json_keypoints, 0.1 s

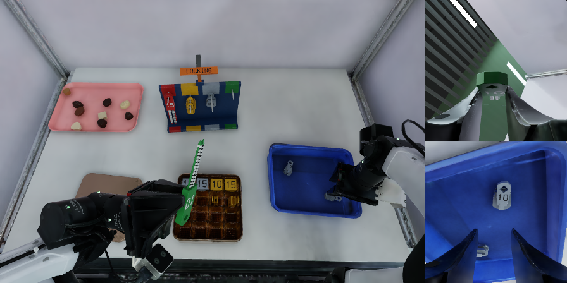R 262 -364 63, 0 -13 -99, -94 34 -4, 33. L 130 21 379, -21 -91 35, 61 -41 -68, 26. Camera 27 -23 737, 49 1 -87, 1 -100 0
{"right": {"points": [262.4, -348.7, 182.4, 287.0, -373.0, 64.5, 237.2, -354.9, 62.3]}, "left": {"points": [155.3, 130.4, 336.4, 143.8, 11.8, 363.4, 116.0, 30.3, 394.4]}}

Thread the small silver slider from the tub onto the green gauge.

{"right": {"points": [260.9, -352.5, 175.5, 273.8, -385.6, 58.0, 226.8, -363.2, 58.0]}, "left": {"points": [155.0, 130.5, 336.5, 135.8, 17.1, 372.2, 123.5, 25.2, 385.7]}}
